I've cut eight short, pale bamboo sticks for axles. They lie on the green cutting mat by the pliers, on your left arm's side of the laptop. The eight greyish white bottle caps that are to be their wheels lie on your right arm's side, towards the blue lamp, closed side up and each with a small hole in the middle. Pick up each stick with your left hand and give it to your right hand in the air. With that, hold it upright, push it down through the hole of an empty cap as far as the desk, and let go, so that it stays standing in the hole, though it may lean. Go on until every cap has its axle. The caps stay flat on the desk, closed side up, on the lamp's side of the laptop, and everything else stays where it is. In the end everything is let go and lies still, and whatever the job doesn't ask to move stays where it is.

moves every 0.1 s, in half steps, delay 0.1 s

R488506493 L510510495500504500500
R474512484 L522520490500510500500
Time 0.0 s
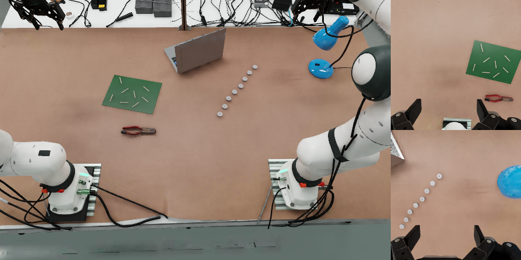C566 R616672450499600498600502506088e620602332 L359668427498599488600503502089e361602317

R454524472 L545546480501524498500
R435532461 L563566473504536498500
R427536451 L574586463505552496500
R425536443504504500500 L576596452506562494500
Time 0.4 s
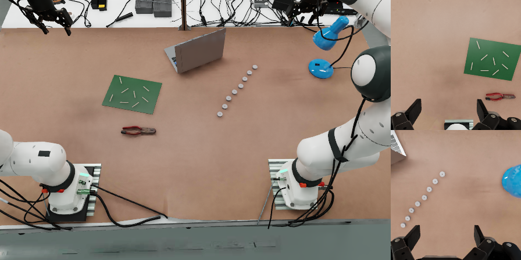C566 R609677448499600496600502507088e619602331 L367677427497599488599502489089e362602316

R427536439505506499460 L572600448506572494460
R430536439505506499460 L568602445507578492460
R431538440504506500460 L564604448509584494460
R433540441504506500463 L561604450509588494460
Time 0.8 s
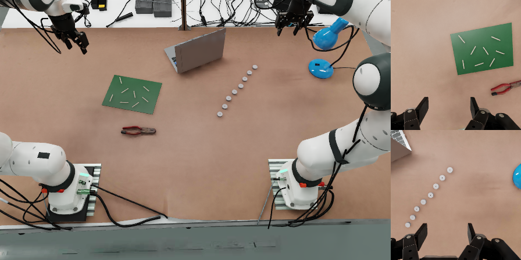C566 R598683441500600497600501506053e618601326 L379694422496599490588499453055e364601313

R435544444504506500478 L557606453509590494467
R435546444504506500486 L553608455507592492476
R435548444506506501500 L548610459509590494491
R436548447506506501500 L546610463509590494500
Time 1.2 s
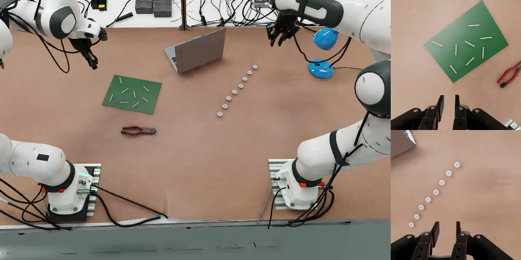C566 R588691435501600497600500505032e617600322 L388712416497600494559497419022e365601311

R437548445505506503500 L544614466508586495500
R439550447503506502500 L544618470506582494500
R440550449503506502500 L541626478505574496500
R439552451503506502500 L538630483504568498500
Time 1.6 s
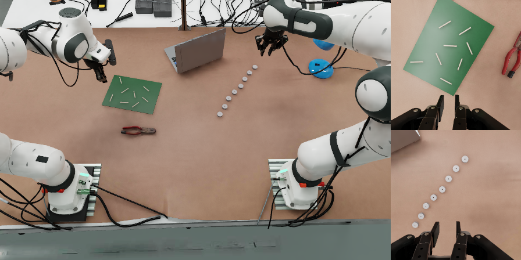C566 R579700428501600498600499504032e616600320 L395729411499600498522499402022e366602315

R440556452505506503500 L533634487503552499500
R444558454502506504500 L530636490503538499500
R449560457502504504500 L524622496500524500500
R453562462502504504500 L517606499500516500500
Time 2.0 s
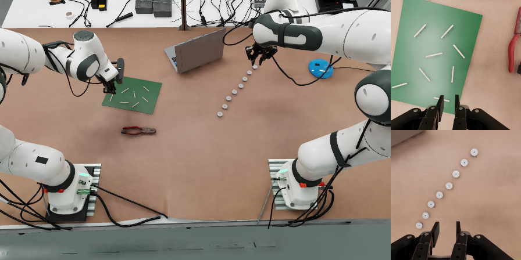C566 R571709423502600499600498504032e614600320 L400749408500600499502499400022e369605325

R461554472502504504500 L510578503502512501500
R466546479501506503500 L506556506502508501500
R475532487501506503500 L504534509
R481520493 L501518510
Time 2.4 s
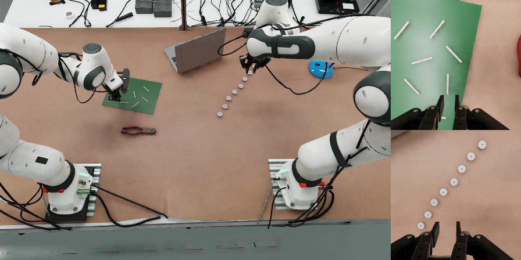C566 R567717419501600499600499503032e613600321 L401761407501600498498498400022e371608335

R486512496 L502508513
R489506495 L499504513
R489504495 L499502513
R489504495 L499504513
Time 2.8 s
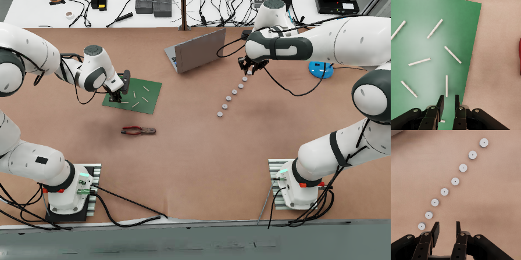C566 R566718419501600499600499503032e613600322 L401761407501600498497498400022e371609336

R489504495 L499504513
R489506495 L500506512
R489506495 L500506512
R489506495 L500506512
R490506497 L500506512
R492504498 L500506512
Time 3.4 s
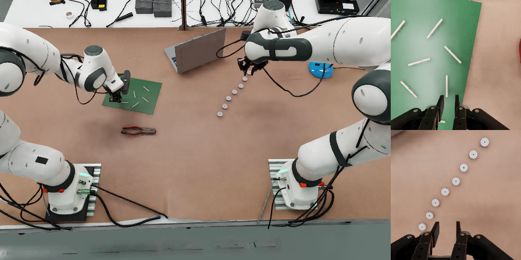C566 R566719418501600500600499503032e613600322 L401762407501600498497498400022e371609336

R492504498 L501506510
R492504498 L502506508
R492504498 L502504504
R493504496
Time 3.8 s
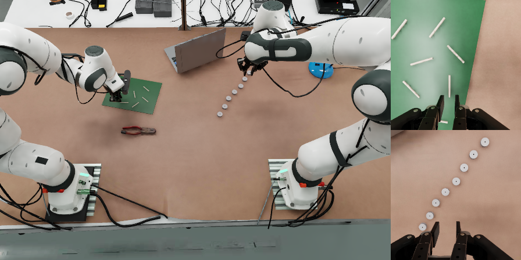C566 R565719418501600500600499502032e613600322 L401763408500600499497499400022e371610337

R495502497
hold
hold
hold
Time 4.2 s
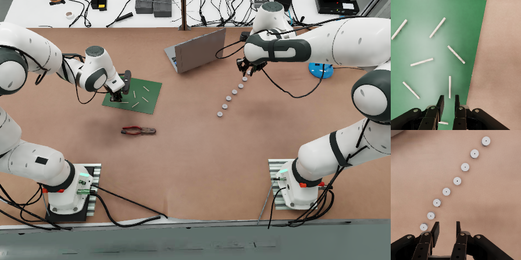C566 R565719418500600500600500502032e613600322 L401763408500600499497499400022e371610338

hold
L497510501
L496522500
L493532500
L494540499
L494538499
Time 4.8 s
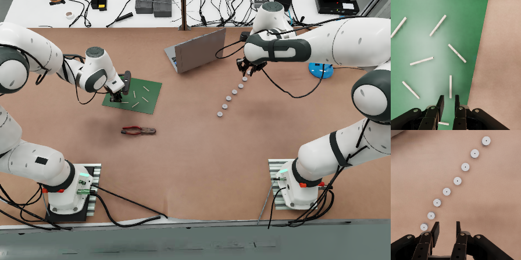C566 R565719418500600500600500501032e613600322 L401766409500600500497500400022e372611340

L494530499
L495520501
L495512504
L498508503
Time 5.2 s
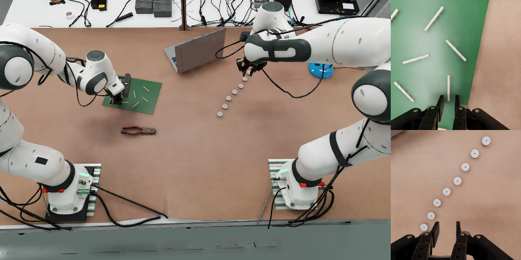C566 R565719418500600500600500501032e613600322 L399770409500600499497499400022e372613343

L498508503
L499508502
L499508502
L500508500
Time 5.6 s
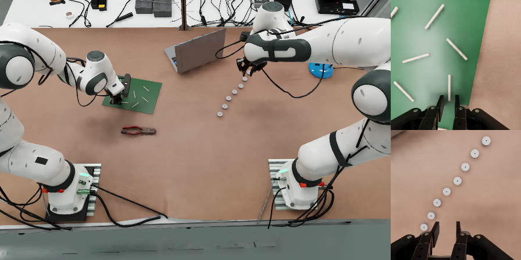C566 R565719418500600500600500501032e613600322 L399770409500600500497500400022e372613343

L502508501
L502508501
L502506501
L502506501
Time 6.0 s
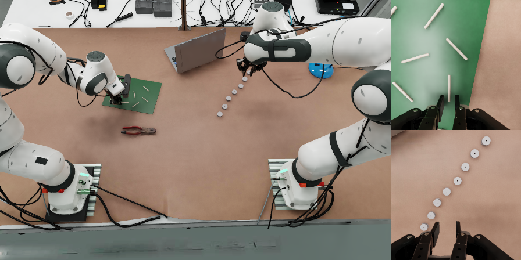C566 R565719418500600500600500501032e613600322 L399771409500600500497500400022e372613344

L499506502
L499508502
L499508502
L500506500
L500508500
L500508500
L500508500
L500508500
L500508500
L500508500
L500508500
L500508500
L500508500
L500508500
L500508500
L500504500
L500498500
L500498500500500500479
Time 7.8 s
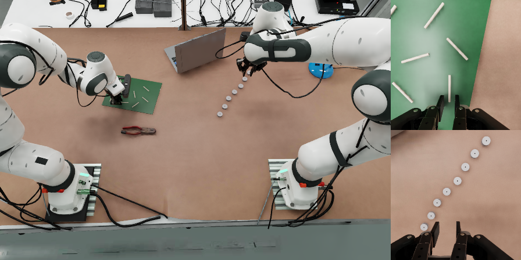C566 R565719418500600500600500501032e613600322 L399771409500600500497500400021e372614344

L500498500500500500479
L500498500500500500481
L499494497
L499494497
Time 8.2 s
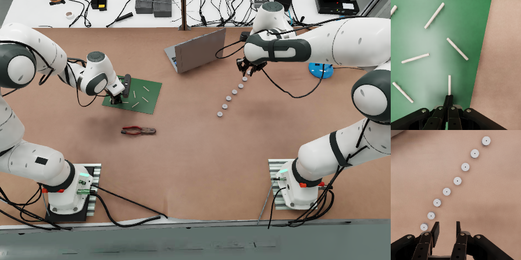C566 R565719418500600500600500501032e613600322 L399771409500600500497500400002e372613344

L499494497
L499494497
L499494497
L499494497
L499494497
L499494497
R485502498500498504500 L499478497
R468502495499498509500 L499462497
R438500490499498521500 L518432497
R413500485500498531500 L536406494
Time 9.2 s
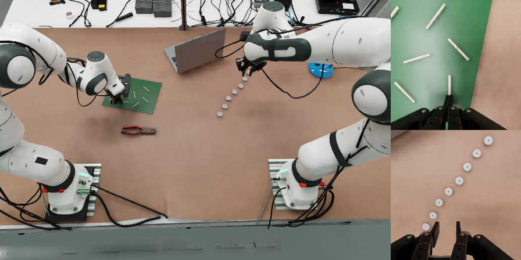C566 R562719418496600500600504501032e613600322 L400769410500600500497500400002e372612342

R397502482499498539500 L581392490498498487498
R396504479500498542500 L617386489497496475498
R397506477500500547500 L644398487496498460498
R399508478500500549500 L652412489496502453498
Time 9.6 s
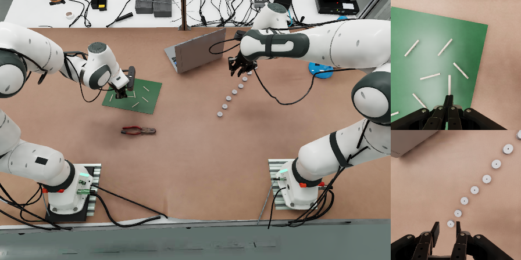C566 R545717415473596499596527501032e612600321 L416755410510600501500501400002e372608335

R400510479500500549500 L654428493497502447498
R401514482500500549500 L655440496498502442498
R400518484500500547500 L659446501500502439498
R399524485499498544500 L663450505501502437498
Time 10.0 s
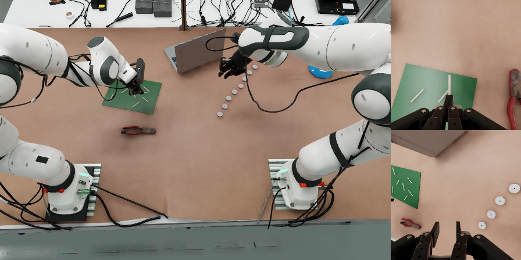C566 R530716412446584500584554501032e611600322 L441744408538593500501499400002e374607331

R398530487498498538500 L669458511501500440498
R395534488498498534500 L673466516502500443498
R390536492499500521500 L668474520501500452498
R385538496498500511500 L660478522500500458498
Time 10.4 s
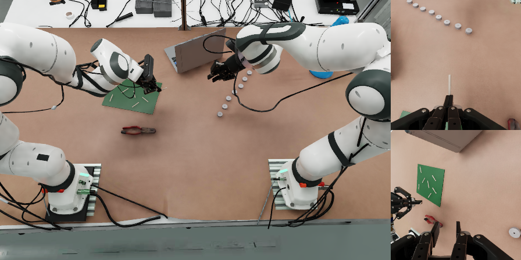C566 R515718408430572499572570502032e608602327 L468736407563578500501500400002e376610336

R388542500 L636484522500498472498
R393546503 L615486523501498482498
R414546506 L587490518502498489498
R433544511 L569492514501498491498
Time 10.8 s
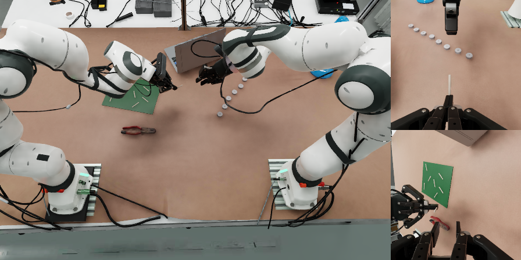C566 R503722407430571499571570502032e603605333 L483734408569572500500500400002e378613342

R451538512 L550494510499496495498
R462530512 L534496509
R470522510 L524498510
R475518506 L518502509
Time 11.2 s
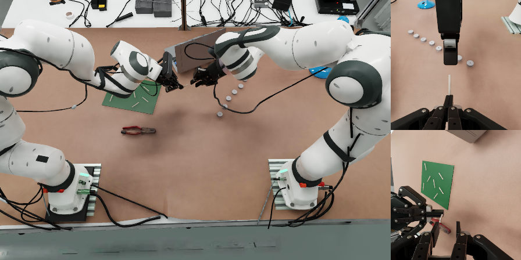C566 R500725408430571499571570501032e601606337 L487733408570571500501500400002e380615343

R476516504 L514502508
R477516503 L514504508
R477516503 L514504508
R479518504 L514504508
R478518505 L515504507
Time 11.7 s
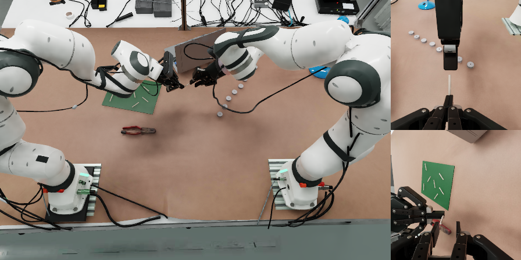C566 R499725408429571499571571501032e600607338 L488733409570571501501500400002e380615344

R481518505 L513504506
R484516504 L511504505
R491510504 L508502502
R496504502 L505500503
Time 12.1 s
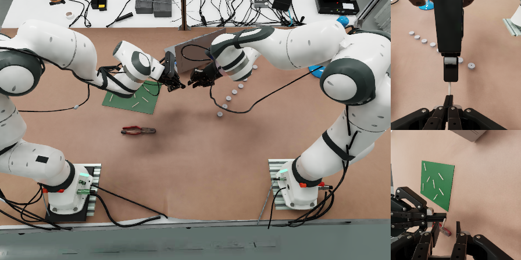C566 R496728408429571498571571501032e599608340 L489733409571571501502500400002e381616345

L505498503
R500494500 L506498501
R501494498 L506500501
R501494498 L504500500
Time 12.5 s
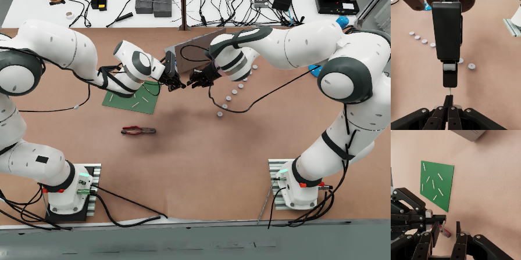C566 R496729409429571498571571501032e598609341 L490733409571571501502500400002e381616345

R501496498 L504500500
R501498498 L504500500
L504500500
L504500500
R499498497
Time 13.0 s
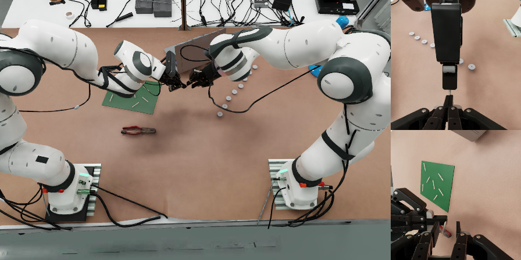C566 R495729409429571499571571501032e598609341 L490733409571571501502500400002e381616345

hold
hold
hold
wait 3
R503500499500500500468
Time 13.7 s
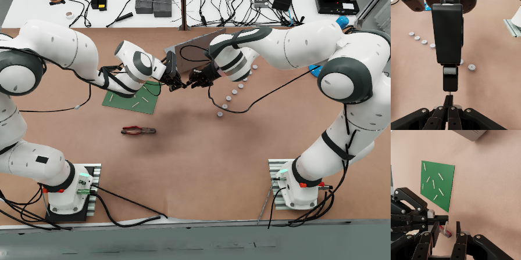C566 R495729408429571499571571501031e598609341 L491733409571571501502500400002e381616345

R500500500500500500468
R500500500500500500470
R501500498500500500486
hold
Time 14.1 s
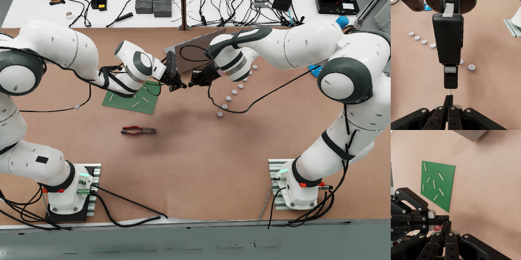C566 R495728408429571499571571501004e598609341 L491733409571571501502500400003e381616345

hold
L500500500500500500519
L500500500500500500519
L500500500500500500519
